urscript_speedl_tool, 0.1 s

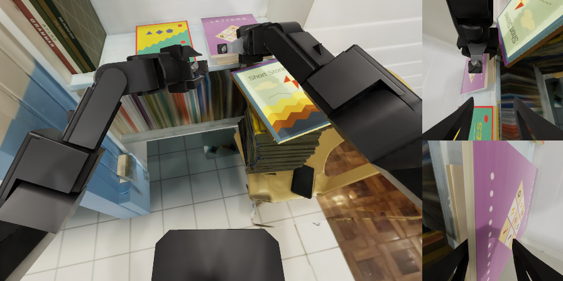R 100 392 586, -20 61 76, -14 -79 60, 50. L -34 332 416, 65 39 65, 13 79 -60, 50. Base. Camera 445, -1 87 50, 100 1 0

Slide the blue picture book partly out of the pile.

speedl(in_tool([0.000, 0.051, -0.127, -0.01, 0.15, -0.06]), a=5) # right
rq_move(128) # right
speedl(in_tool([0.000, 0.000, 0.000, 0.00, 0.00, 0.00]), a=5) # left
rq_move(126) # left
set_base([0.000, 0.000, 0.00])
